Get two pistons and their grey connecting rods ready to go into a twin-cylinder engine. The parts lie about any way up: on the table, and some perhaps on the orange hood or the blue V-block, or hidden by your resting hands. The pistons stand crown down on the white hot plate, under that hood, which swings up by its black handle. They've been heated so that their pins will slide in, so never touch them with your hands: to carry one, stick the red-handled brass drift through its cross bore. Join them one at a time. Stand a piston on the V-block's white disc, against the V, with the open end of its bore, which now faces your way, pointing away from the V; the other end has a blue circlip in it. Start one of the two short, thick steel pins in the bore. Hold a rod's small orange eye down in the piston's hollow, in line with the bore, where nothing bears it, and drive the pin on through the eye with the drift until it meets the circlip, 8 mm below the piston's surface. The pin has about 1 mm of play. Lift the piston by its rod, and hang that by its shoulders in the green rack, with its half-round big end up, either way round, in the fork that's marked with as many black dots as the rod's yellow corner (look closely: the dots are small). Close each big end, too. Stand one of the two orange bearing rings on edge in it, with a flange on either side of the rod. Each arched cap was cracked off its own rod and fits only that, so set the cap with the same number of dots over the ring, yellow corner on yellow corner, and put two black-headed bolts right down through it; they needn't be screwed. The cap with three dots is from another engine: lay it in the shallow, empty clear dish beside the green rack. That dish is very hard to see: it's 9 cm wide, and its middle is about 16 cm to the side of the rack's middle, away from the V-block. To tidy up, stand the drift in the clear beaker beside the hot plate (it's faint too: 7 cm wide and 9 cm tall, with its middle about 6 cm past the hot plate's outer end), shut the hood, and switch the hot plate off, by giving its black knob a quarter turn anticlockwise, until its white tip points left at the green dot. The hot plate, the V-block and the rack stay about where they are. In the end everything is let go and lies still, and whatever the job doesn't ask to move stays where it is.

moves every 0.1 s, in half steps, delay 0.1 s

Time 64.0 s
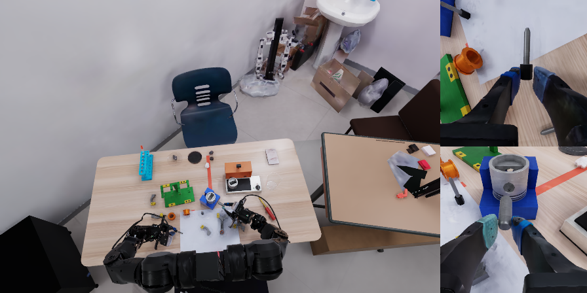C561 R488800334416525549551501586013e542742280 L431805302567572517469548418012e397725260

R485502513 L501498512495532514490
R495502508 L501496516495530516490
L501496514492528517490
L505496514490526519490
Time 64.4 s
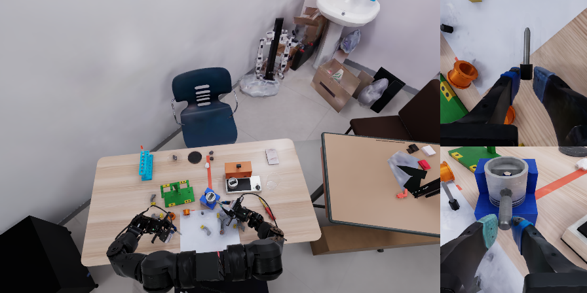C561 R486801336417525549551500586013e539742281 L430805303560580498446538425012e398725267

L507496511488524521490e515508529
L505496510486524523490e519510530
L505496512486520521490
L505496516488520521490
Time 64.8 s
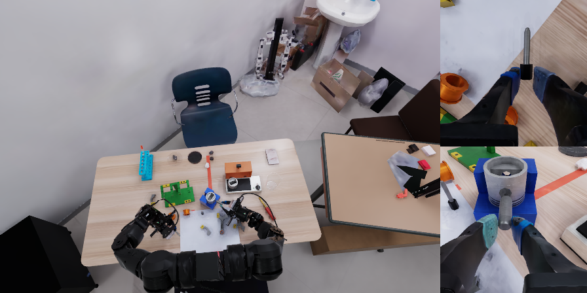C561 R486801336417525549551500586013e539742282 L429805304543588479428519433012e401726273

L499498510486520525490
L503508510488516519490
L503518510493512511490
L500518504495508508490
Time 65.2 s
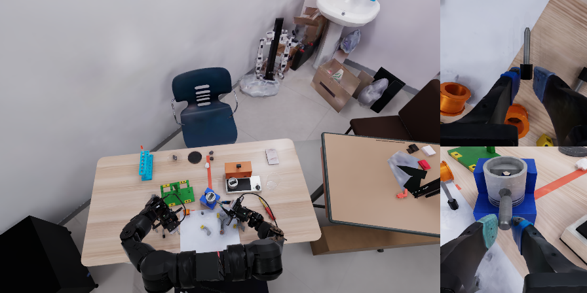C561 R486801336417525549551500586013e539742282 L429806305526591467419502442012e406726281

L500514502
L502512502
L500514500
L500516500
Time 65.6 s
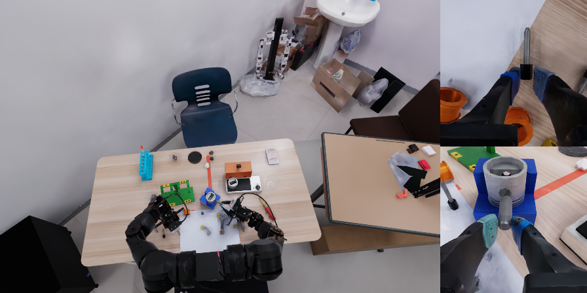C561 R486801336417525549551500586013e539742282 L429809306523591465417500444012e410728283

L502516498
L502516496
L500512496
L500506498
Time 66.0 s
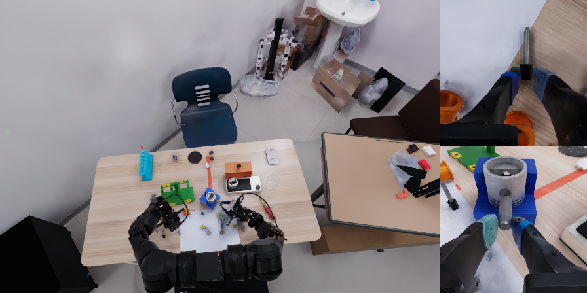C561 R486801336417525549551500586013e539742282 L429812306524591465417500444012e411729284

hold
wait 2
R496498502
R492496505500502500490
R493494505
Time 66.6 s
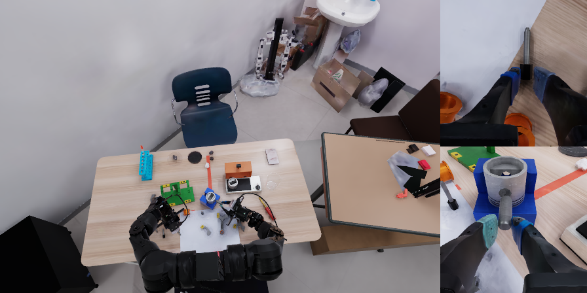C561 R485801336417525549551500586013e539742282 L429812306524591465417500444012e412729284

R496494502
hold
hold
hold
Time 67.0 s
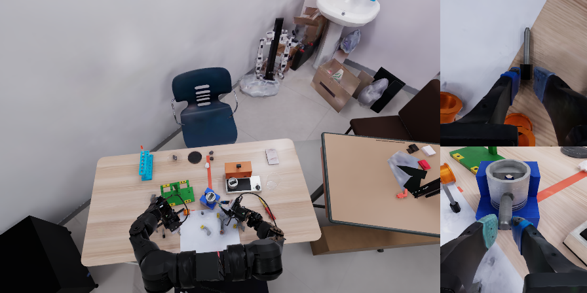C561 R484801336416525549550501586013e539742282 L429812306524591465417500444012e412729284

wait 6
R500502502
hold
hold
hold
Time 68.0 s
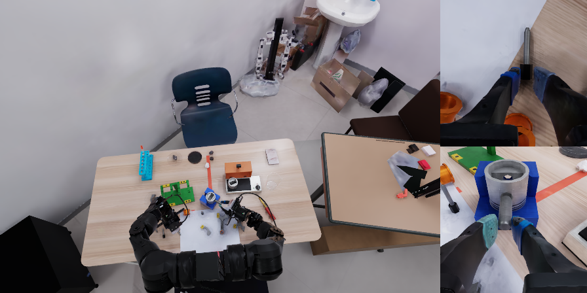C561 R484801336417525549551500586013e539743281 L429812306524591465417500444012e412729284

hold
R494502501
R488502503
R485500507
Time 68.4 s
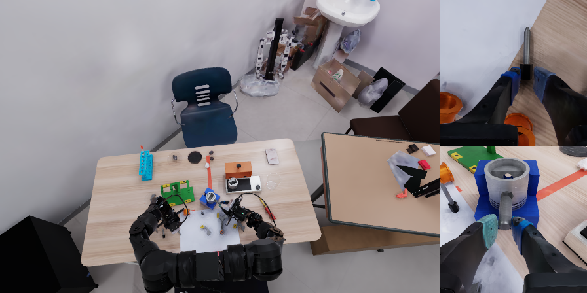C561 R484801336417525549551501586013e538743282 L429812306524591465417500444012e412729284

R485498507
R483496509
R479496512
R479498510
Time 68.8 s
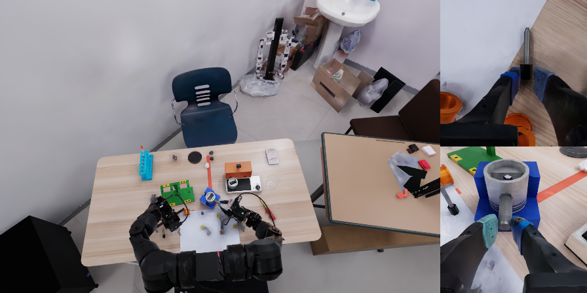C561 R483801337417525550552501586013e537743282 L429812306524591465417500444012e412729284

R485498507
R490498503
hold
hold
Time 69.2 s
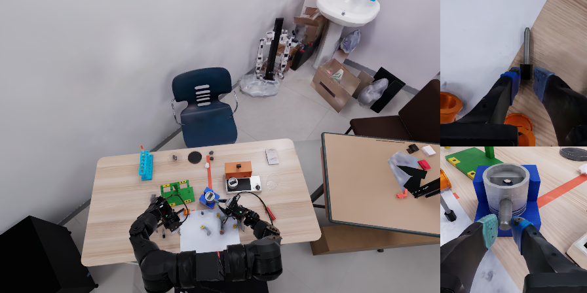C561 R481801338417524550552501586013e535743283 L429812306524591465417500444012e412729284

R502504500498500496490
R504504502497502494490
hold
R504502498
R504504498
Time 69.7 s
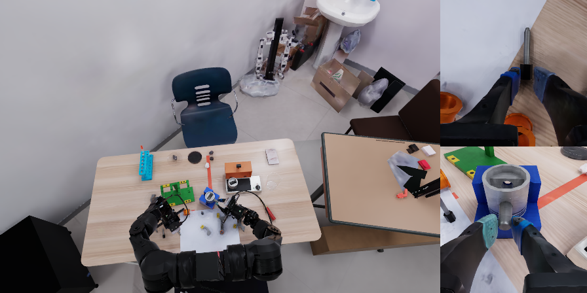C561 R480801339417527550552500586013e536743283 L429812306524591465417500444012e412729284

R504504498
hold
R496500500
R490498503
R490498503
R494500503
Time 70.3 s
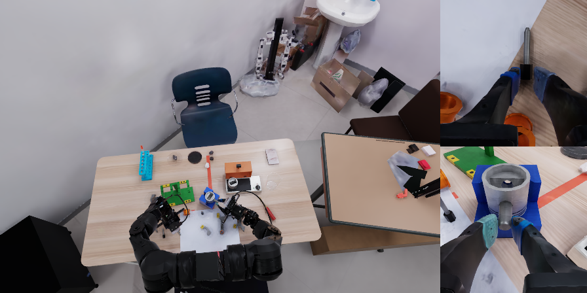C561 R480801339418527550552501585013e536743283 L429812306524591465417500444012e412729284

R496500504
hold
R496498502
R496498502
hold
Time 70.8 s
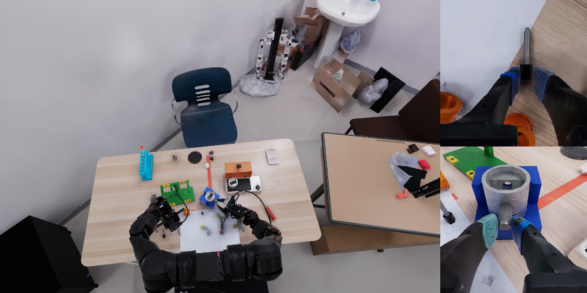C561 R480801339418527550552501585013e536743283 L429812306524591465417500444012e412729284

R498500502500500500516 L500500500500500500518
R498500502500500500516 L500500500500500500518
R498498500502500500512 L500500500500500500513
hold
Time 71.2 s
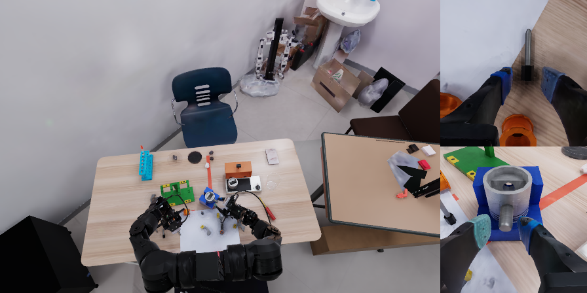C561 R479801339418527550552501585027e536743283 L429812306524591465417500444028e412730284

hold
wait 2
R512498495 L491472507502498500500
R527498488 L484444517
R527500486 L488442521
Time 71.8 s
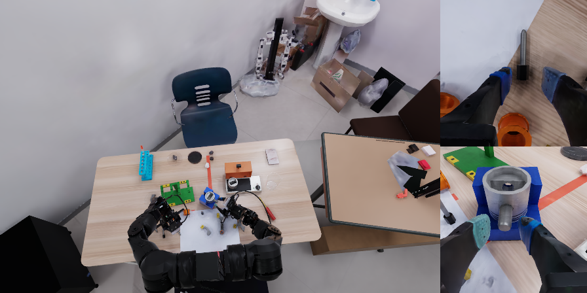C561 R480800339418528550552500585027e537743282 L427810305523591465418498443028e410728283

R530498481498504498500 L498464524513490489500
R536492477 L499482516520480482500
R538496477495512488500 L491490511524474478500
R529498485494520477500 L493492511524474478500
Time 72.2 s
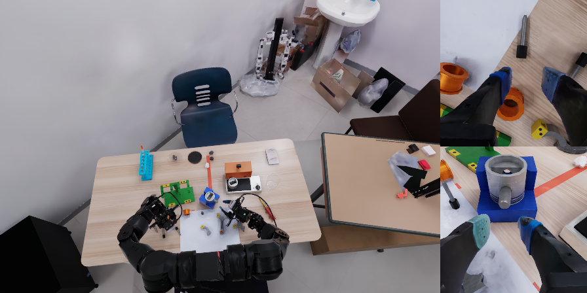C561 R488800335421531552555499584027e544741278 L425805309531592476423510437028e404725279

R515490485494522477500 L493492509522474478500
R513492487492522475500 L495490512522474478500
R515494485492522477500 L491492511522474480500
R515494487492524479500 L491492511524474480500
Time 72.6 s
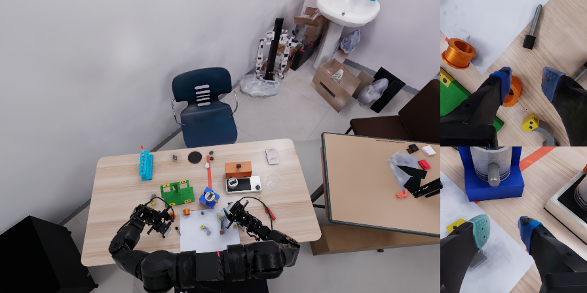C561 R493801333438548562567490574027e552739271 L423804310547588498438531427028e399725269

R515496487488526481500 L491492511522472482500
R515494487485526483500 L489490509518470483500
R513494487485528485500 L491490511515468485500
R511496487485528487500e489510483 L489490511515468485500
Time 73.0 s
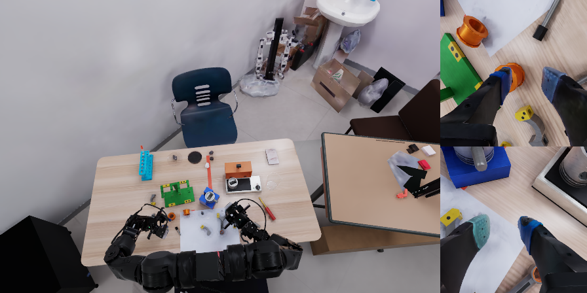C561 R497800330460562567578484561027e553738268 L421804312554581520458547422028e397725262

R509496489483528490500 L491490511513466487500
R509496489483530490500 L489492511511464489500
R513496491481528490500 L491490511511466487500
R511496491480528494500 L489490511511466487500
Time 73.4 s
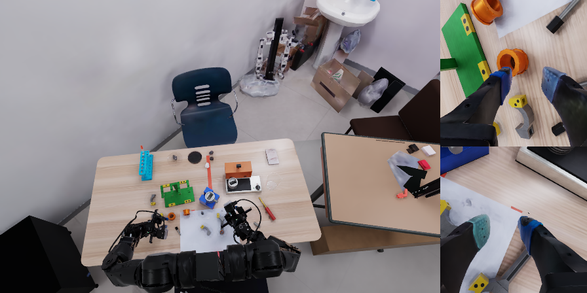C561 R501801328481574564587483545027e551740266 L419804313553575540482556419028e397725256

R510494495480530496500e471518485 L491490513511464489500
R510496495480530498500e465520483 L495492514511464487500
R511500489478530500500 L495490512509464487500e509510471
R513500487476528500500 L493492511507464489500e511512471
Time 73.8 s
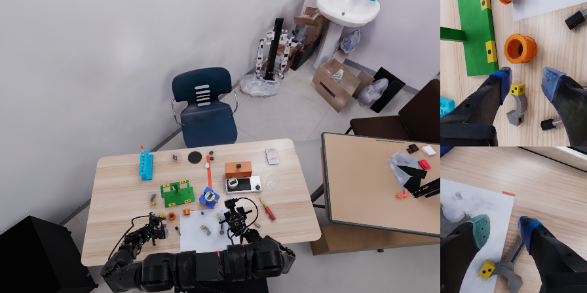C561 R504801326498584554595484528027e546743265 L416803315545568558507562422028e397725251

R513496493478528502500 L495490512505464486500
R514496497478528502500e464516493 L495490514503464486500
R510498495475528506500e459518488 L495490514499464488500
R509500491475530510500 L497492512495464488500
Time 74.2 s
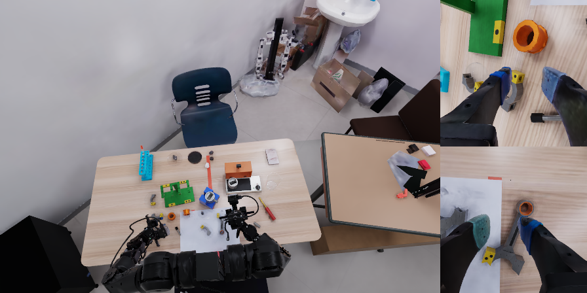C561 R507800324507592539599488511027e541745266 L414803316532566568530561427028e399727246

R515504489475528510500 L497490514495464488500
R512500495475526510500 L497490514495464486500
R512498495475526512500e469508505 L495488514495464486500
R512498495475526512500e464510501 L493488515497462488500
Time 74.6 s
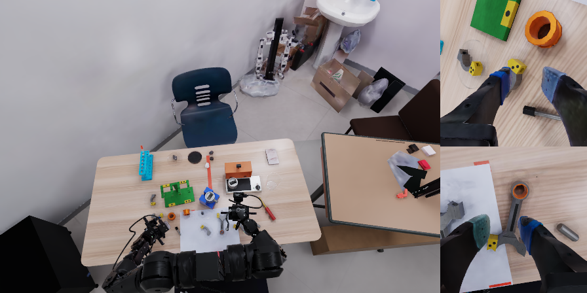C561 R510800322506598520600495493027e538746268 L412803317518568571553554435028e400728243

R511502493477524510500 L495488516497464488500
R511502491481520508500 L495490514495464488500
R508498499487514507500 L492488517493464487500
R508500497490510503500 L494486520493466485500
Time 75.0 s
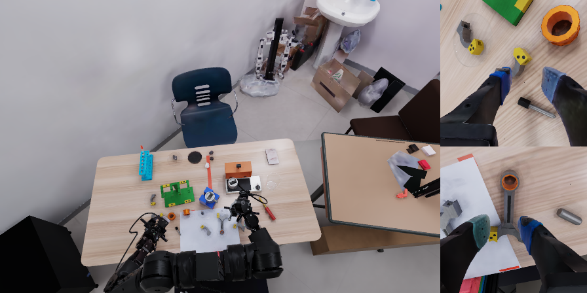C561 R512800320502600505598499479027e533747269 L409803317503572569572546448028e401729242

R506500501496504502500e480504498 L496486520491470485500
Re477506492 L496488518489470485500
R494502495 L496486522487470483500
R499504494 L496486522486472481500
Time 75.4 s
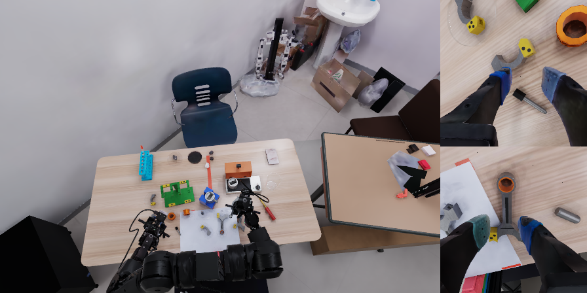C561 R513800321501600503597500476027e531748269 L407804317495580559586534461028e403731242

L492486521485472483500
L488486521485472483500
L490488521485472483500
L488488521485470483500
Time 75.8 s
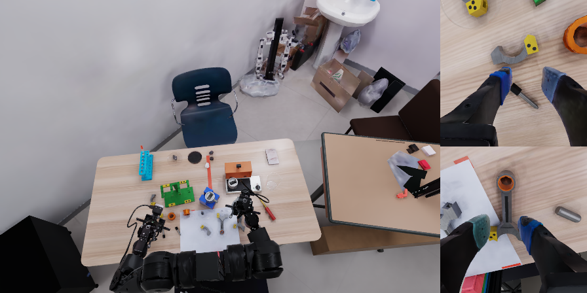C561 R513800321500600502597500476027e531748269 L406803318494589545595519475028e404733246

L492488521485470483500
L490488521485470483500
L490488521485470483500
L490488521485470483500
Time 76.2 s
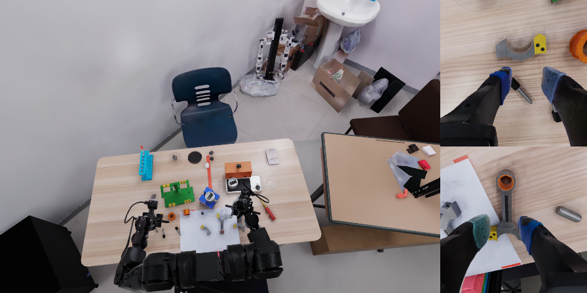C561 R513800320500600502597500476027e531748269 L404803318496595530600506493028e405735251

L494488522495482490500
L498490520502494496500
L503492512
L503492512504498496500
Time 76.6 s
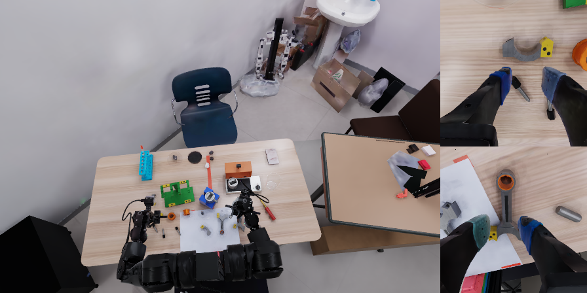C561 R513800320500600502597500476027e531748269 L402802319498597523600502502028e406736256

L503492512504498496500
L503492512504498496500
L501494510
L501496506
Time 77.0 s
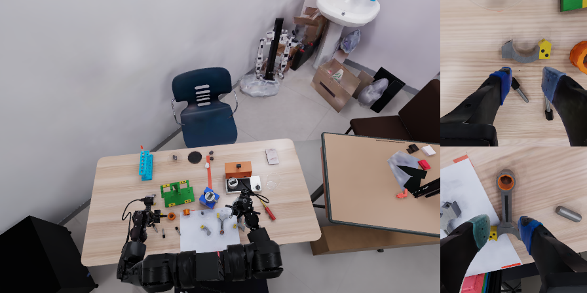C561 R513800320500600502597500476027e531748269 L403802320499597524600501503028e406736256

hold
hold
R496518500 L502508504502502500540
R494536501 L501518506502502500540
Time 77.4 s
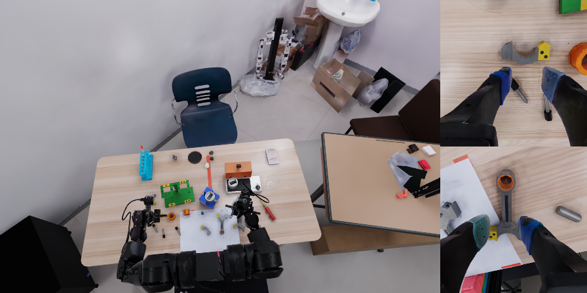C561 R513801320500600502597500476027e530748269 L403801321499597525600500504036e406736256

R496544498 L502522504500500500533
R500540498498500502500 L502520502500500502514
R500524500 L502512502500502502505
R500512502 L500518502
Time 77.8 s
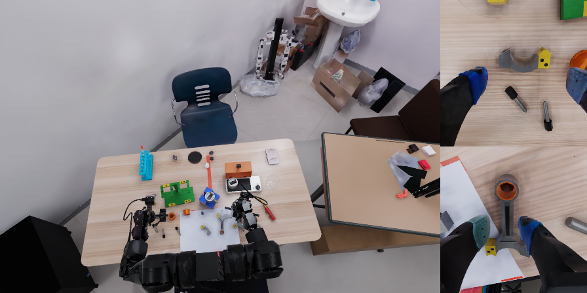C561 R512809319500600500597500476027e528748269 L403805322499597526600500504075e408737258

R499508506 L500522504
R499506506 L500522502
R499504506 L500516502
R497502506 L498514502
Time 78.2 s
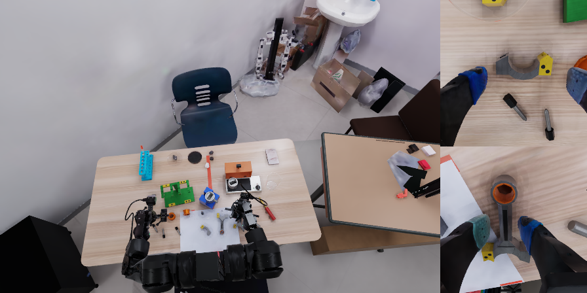C561 R512811319500600500597500476027e528748269 L403808323500597526600499504076e409738259

R499500506 L500516502
R499500506 L500516500
R499502506 L500516500
R499500506 L498512500
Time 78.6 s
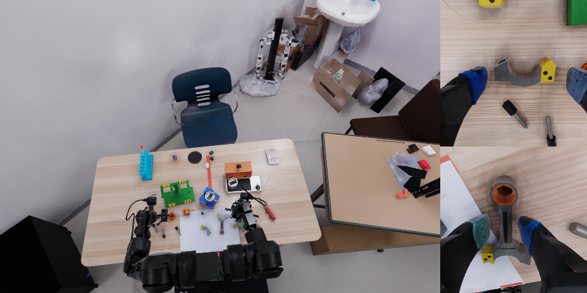C561 R512812319500600500597500476027e527748269 L403811323500597526600499504076e410739261

R499498506 L500506500
R499498506
R499496508
R499496506
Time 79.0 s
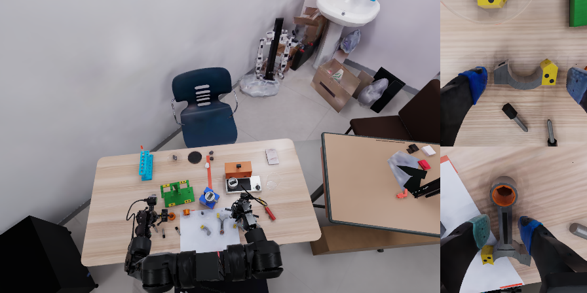C561 R512812319500600500597500476027e527748269 L403812324500597526600499504076e411739261

R500498504
hold
hold
hold
R500500502500500500473 L500500500500500500460
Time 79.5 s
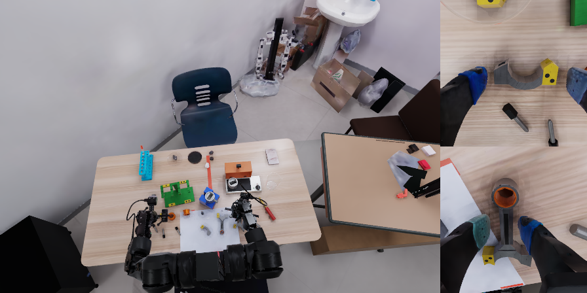C561 R512812319500600500597500476027e527748269 L403812323499597526600500503076e411739261

R500500502500500500473 L500500500500500500460
R500500500500500500487 L500500500500500500460
R500500500500500500488 L500500500500500500460
R500500498500500500488 L500500500500500500460
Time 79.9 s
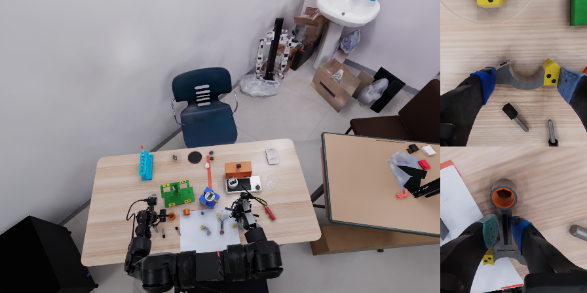C561 R512811320500600500597501476013e527748269 L403812323499597526600500503058e410739261

R500500498500500500488 L500500500500500500460
R504466496 L498468498
R506432497498502498490 L496436496
R508448503 L511444491502514500490
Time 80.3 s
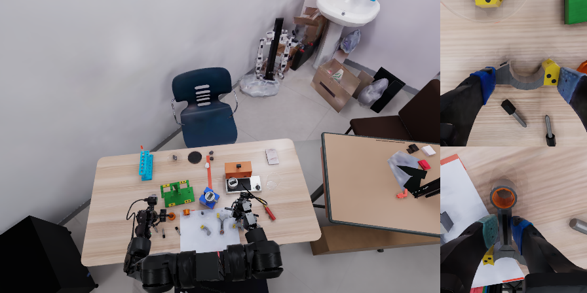C561 R512807319499600499597501475013e528748269 L404808323499597525600500503058e410738260

R500482502 L530472483500530502490
L543492472496536500490
L540496473498538500490
L538496473500538500490
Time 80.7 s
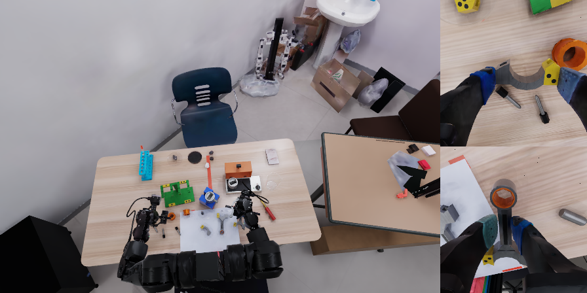C561 R513803320500600500597501475013e530748269 L410803321504597526599500484058e406736256

Re490502495 L540496473500538502490
Re488502495 L540498473498538502490
R496500498 L540498473498538500490
L538498473500538500490
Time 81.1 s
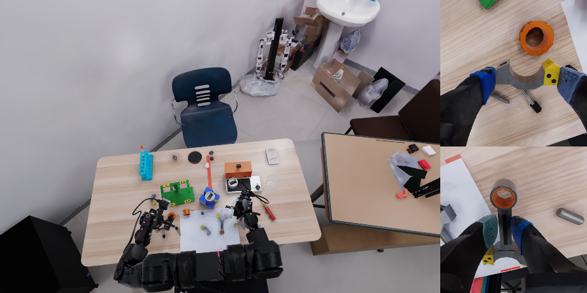C561 R513803320501600500597499475013e529748268 L418802316511597523591500458058e404735253

L538500473500538502490
L540502473500536502490
L542500474500536500490
L540500475498538500490
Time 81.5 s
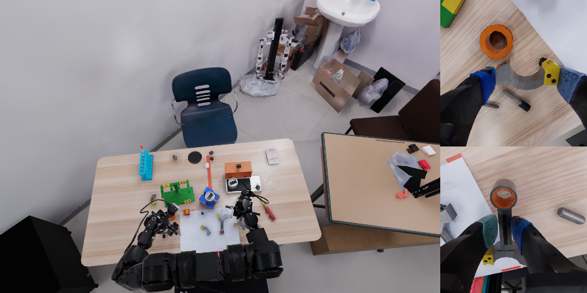C561 R513803320500600500597500475013e529748268 L426802311516597520577501436058e403734252

L540498477500538500490
L540498479500538500490
L540498481500538500490
L540500481502536500490
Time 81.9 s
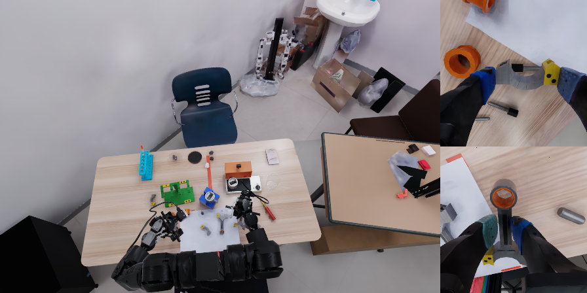C561 R513803320500600500597500475013e529748268 L434803306521597514556500417058e403733253

L544500480502536500490
L546502478500538498490e492492523
L546504478500538498490e489490529
L540504479500538500490
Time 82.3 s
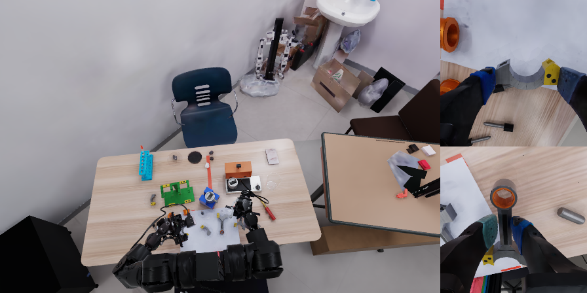C561 R513803320500600500597500475013e528748268 L443804301524597508533500405058e403733255

L542502482500536500490
L533500489500522498490
L521510494500512498490e496494524
L510520495502510500490e496492528
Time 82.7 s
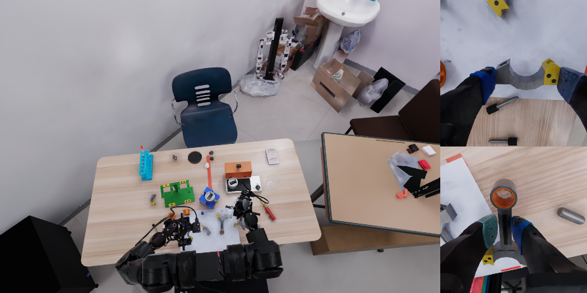C561 R513803320500600500597500475013e528748268 L450805298526596503513499401058e404734259

L501524494500510504490
L494514497500506504490
L500510500
L500512500e496492518
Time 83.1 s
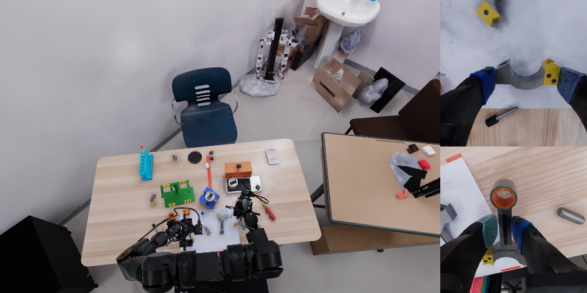C561 R513803320500600500597500475013e528748268 L450808297525597502507500400058e404733262

L500514498e496492518
L496514498
L494516499
L498514498
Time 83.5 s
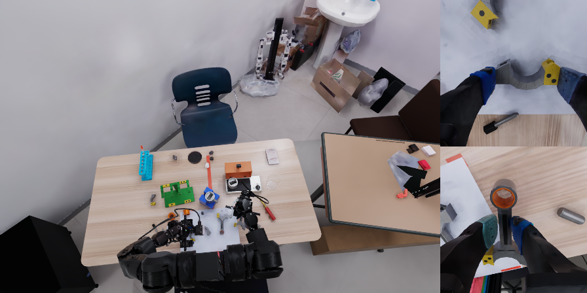C561 R513803320500600500597500475013e528748268 L451811297525597502507500400058e404733264

L502506498
hold
hold
hold
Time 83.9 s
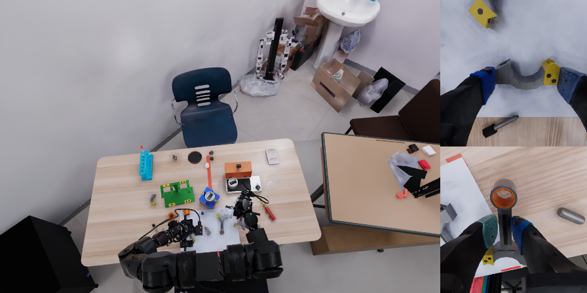C561 R513803320500600500597500475013e528748268 L451812297525597502507500400058e404733265

L500502498498498500519
L500502498498498500519
L500500500500500500515
hold
